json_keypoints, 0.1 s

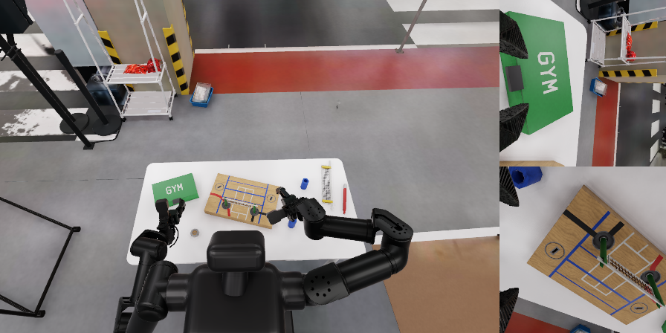R 426 -195 186, 50 18 -85, 76 38 53, 95. L 469 336 139, 86 11 -51, 14 -99 2, 57. Camera -108 -42 1327, 55 -1 -84, -2 -100 -1
{"right": {"points": [366.1, -217.5, 288.3, 382.0, -217.1, 156.3, 469.2, -173.8, 216.7]}, "left": {"points": [366.1, 321.9, 199.2, 474.3, 297.3, 139.4, 463.1, 373.9, 137.7]}}

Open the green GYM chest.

{"right": {"points": [366.0, -217.6, 288.3, 382.0, -217.3, 156.3, 469.2, -173.9, 216.6]}, "left": {"points": [352.8, 343.2, 168.8, 456.8, 326.0, 107.2, 454.3, 370.6, 106.8]}}
